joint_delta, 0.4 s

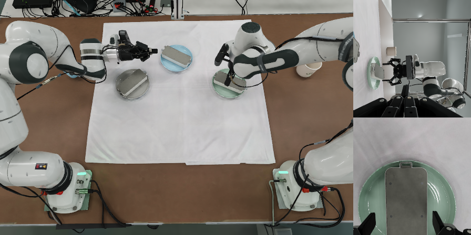R joints -1 24 28 -123 -16 142 -23, 494 -260 58, -3 2 -100, 88 -46 -4, 88. L joints -1 42 -14 -106 -96 100 58, 576 124 193, -1 -100 7, 0 7 100, 1. Camera -95 18 1033, 36 1 -93, -1 -100 -1

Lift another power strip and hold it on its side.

R526511474498458523538501 L500500500500500500500499
